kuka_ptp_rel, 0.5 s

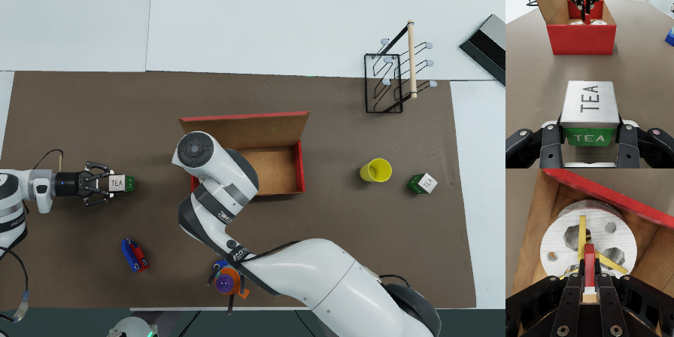R joints 34 45 11 -65 -9 109 -69, 561 103 84, 0 0 -100, 90 43 0, 13. L joints 3 24 19 -117 -63 93 146, 525 417 57, 7 -89 -45, -100 -7 0, 50. Camera 458 11 882, 15 -2 -99, 1 -100 2

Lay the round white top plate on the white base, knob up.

R: PTP_REL {A1 0.62, A2 1.36, A3 -0.16, A4 1.08, A5 -0.09, A6 0.30, A7 0.37}
R: GRIP(0.3)
L: PTP_REL {A1 0.14, A2 1.62, A3 -0.20, A4 0.22, A5 -0.52, A6 0.45, A7 1.25}
L: GRIP(9.7)
